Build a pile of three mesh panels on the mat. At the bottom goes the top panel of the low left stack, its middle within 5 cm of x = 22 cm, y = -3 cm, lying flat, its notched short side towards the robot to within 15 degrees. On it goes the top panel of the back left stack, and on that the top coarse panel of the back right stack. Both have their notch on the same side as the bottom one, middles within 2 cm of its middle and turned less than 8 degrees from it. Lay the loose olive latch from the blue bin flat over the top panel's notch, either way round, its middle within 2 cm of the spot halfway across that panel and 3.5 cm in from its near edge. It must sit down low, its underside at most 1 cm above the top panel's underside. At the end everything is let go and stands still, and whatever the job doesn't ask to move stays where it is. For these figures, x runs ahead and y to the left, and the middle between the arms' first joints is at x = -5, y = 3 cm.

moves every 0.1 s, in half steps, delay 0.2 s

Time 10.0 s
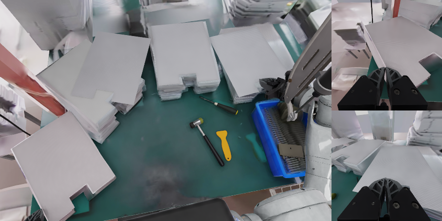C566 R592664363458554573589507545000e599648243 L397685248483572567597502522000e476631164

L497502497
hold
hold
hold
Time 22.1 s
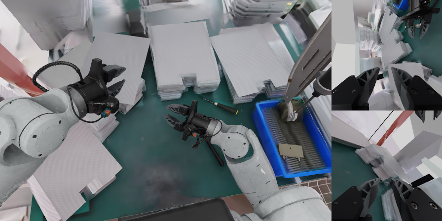C566 R495663329413520544515425565029e584655228 L471614335546549574481587454030e393621237

R398498451529470488500e524496572
R405510438531468486500e525492574
R416516433531468486500e525486574
R431528425531468483500e527482572
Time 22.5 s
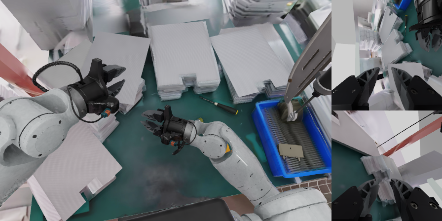C566 R472663317406520528495411546029e589654243 L471614335546549574481587454030e393621237

R447534422532470485500e526478568
R464542420529470485500e526474562
R479550422526470485500e524472557
R491552430523472487500e521472551
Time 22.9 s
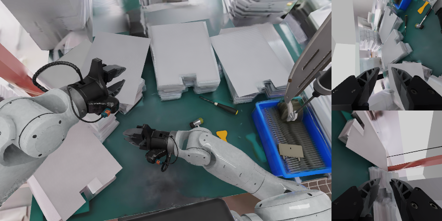C566 R462669303404525515479406525029e594650254 L471614335546549574481587454030e393621237

R504552438521476487500e520472544
R512548447518478490500e519474537
R514540458515482492500e514478528
R514532471510488494500e512482519
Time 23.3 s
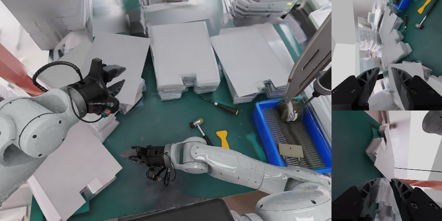C566 R462678289405531502469405506029e598645263 L471614335546549574481587454030e393621237

R509518484506494495500e508488512
R506510498e502494506
hold
hold
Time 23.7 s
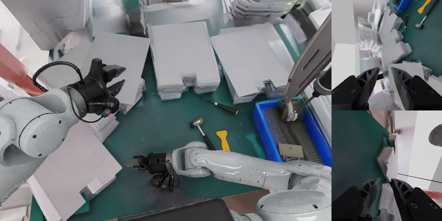C566 R463682285406534498466406499029e599643266 L471614335546549574481587454030e393621237

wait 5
R483504499499500508500
R467506499499500520500
R462506496499500514500
R466508495
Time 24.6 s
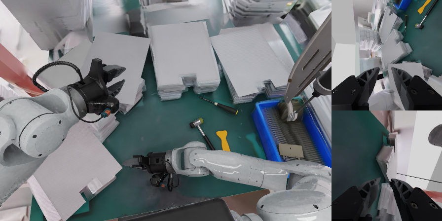C566 R460683286404527498473404499029e596645266 L471614335546549574481587454030e393621237

R466498495
R467498499
R479498500499500501471
R492498499499500501471
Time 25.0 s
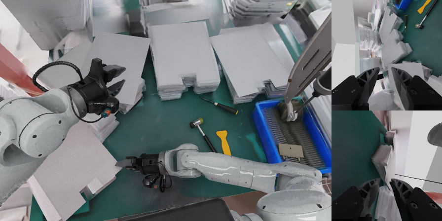C566 R454684285404526498474403499029e592648266 L471614335546549574481587454030e393621237

R499498499499500501485
R499500499500500500494
R500500500500500500494
R500500500499500499494
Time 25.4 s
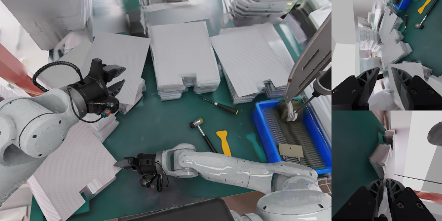C566 R453683285403525498475403499007e591649266 L471614335546549574481587454030e393621237

R502480496498500513494
R505460493498500525494
R510460491498500525495
R512460492499500523500
R510444491499500514500
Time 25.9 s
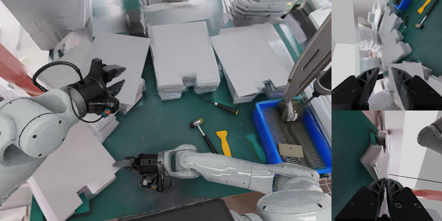C566 R454676284401511498489401499002e592648265 L471614335546549574481587454030e393621237

R510428491499500508500
R509414489499500508500
R509418489500500506499
R505450493
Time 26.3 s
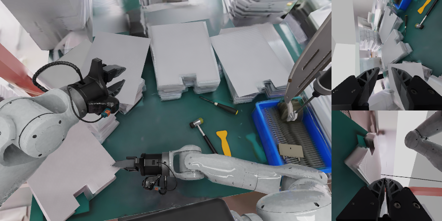C566 R456663282400503498497400500002e596646264 L471614335546549574481587454030e393621237

R501480499
hold
hold
hold
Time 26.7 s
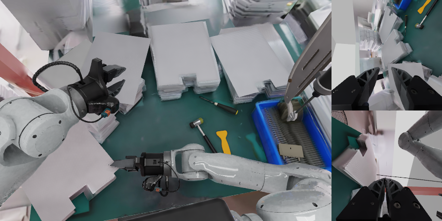C566 R457656282400502498498400500001e601642263 L471614335546549574481587454030e393621237

R529498506499506501499
R560500511500512500499
R573506510500512500499
R551504503500508500499
R549506504499508499499
R562502507500510500499
